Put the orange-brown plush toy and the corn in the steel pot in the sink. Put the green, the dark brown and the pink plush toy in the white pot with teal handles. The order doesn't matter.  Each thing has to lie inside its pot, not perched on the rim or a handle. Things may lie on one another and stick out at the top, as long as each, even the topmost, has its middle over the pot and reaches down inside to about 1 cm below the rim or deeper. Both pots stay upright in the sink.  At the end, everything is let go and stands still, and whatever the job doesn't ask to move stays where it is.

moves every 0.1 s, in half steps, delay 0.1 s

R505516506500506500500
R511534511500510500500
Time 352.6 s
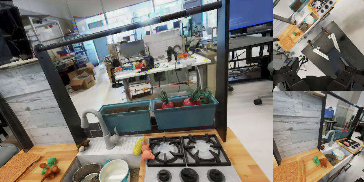C522 R426389281503600501563499422085

R523572523500522497500
R533606532500532497500
R545646544500544497500
R554674552500552497500
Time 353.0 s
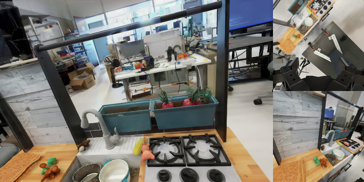C522 R428396284504600502556499417085

R560696560500560497500
R564708562500562497500
R564714562499564496500
R564716562499566496500
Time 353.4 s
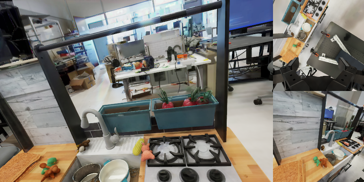C522 R435417292505600501536499407085

R564718562499566496500
R564718562501566494500
R564718562501566494500
R564718562501566494500
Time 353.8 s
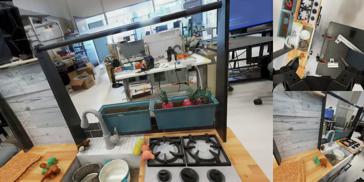C522 R444442300508600500509499400085

R563718560501566494500
R563720560500566497500
R565718561500566497500
R567718562502566496500
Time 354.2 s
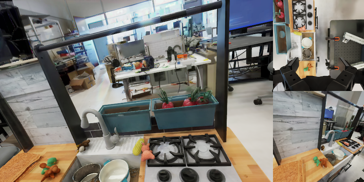C522 R451468308510600498482500402085

R567718562501566494500
R565718563501566494500
R565718563501568494500
R565718563501568494500
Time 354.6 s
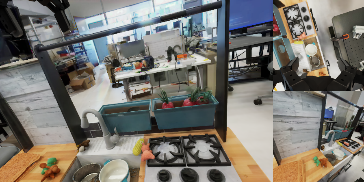C522 R460494317511599496456501410085

R565718563502568496500
R565718563502566496500
R565718563502566496500
R565720563499564496500
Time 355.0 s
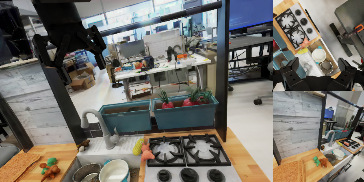C522 R468519325511599494433503426085

R564720562499564496500
R563720560499562496500
R560720560499558496500
R559720558500554497500
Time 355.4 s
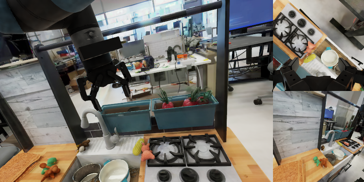C522 R476545334511599491416505447085

R552712553500544497500
R547702550500536497500
R537678540499526498500
R530654532499518498500
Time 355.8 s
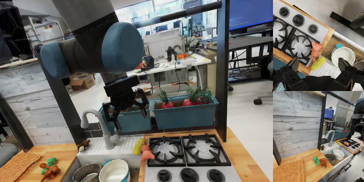C522 R483570342511599490407507464085

R520618522498512501500
R514590514498506501500
R507558505
R503538500
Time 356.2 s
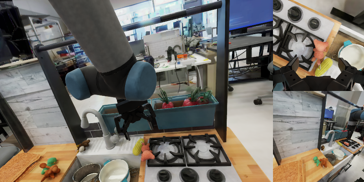C522 R486585346511599489405507469085

R499522496
R498514494
R497510492
R497508492
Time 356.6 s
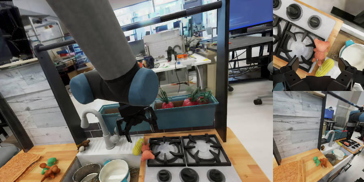C522 R487588346511599489405507470085

R497506492
R498504494
hold
hold
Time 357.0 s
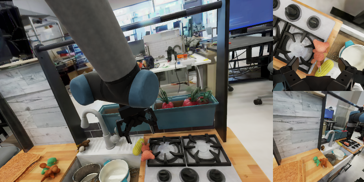C522 R487588345510599489405507470085

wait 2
R500514497
R501528494501500504500
R504548492
R507566489502500506500
R507572489
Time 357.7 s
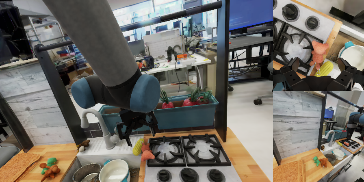C522 R486591345509599488405506470085

R508574491
R508566494
R506556495
R506542498
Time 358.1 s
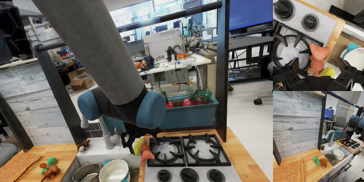C522 R487600343507599489405504470085

R504530499
R503520500501500502460
R502512503501500502460
R502506503500500500460
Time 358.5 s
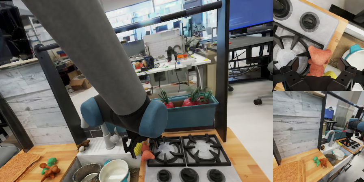C522 R487605342507599489405503470085

R502502503
R502500503500500500460
R502500503500500500460
R502500503500500500460
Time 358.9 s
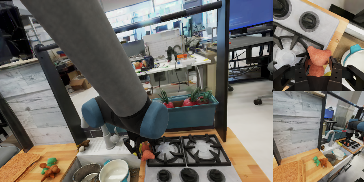C522 R487605342507599489405503470045

R501500502500500500460
R497500500500498500464
R494502499500498500467
R494502499500498500467
